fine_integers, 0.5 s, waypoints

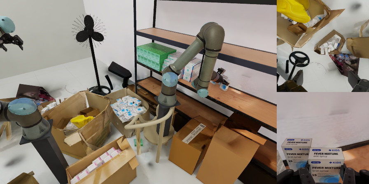R -28 -1037 739, 0 -87 -50, -100 0 0, 55. L 371 529 1087, 48 -2 -88, 2 100 -2, 87. Camera -802 60 1399, 77 -27 -57, -33 -94 0
-2809,-103711,73938,15831,-15803,9165,5492,37086,52927,108661,155,26427,-306,8706

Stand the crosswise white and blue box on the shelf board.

-2815,-103723,73930,15814,-15796,9084,7380,37087,52929,108664,155,26427,-305,8707
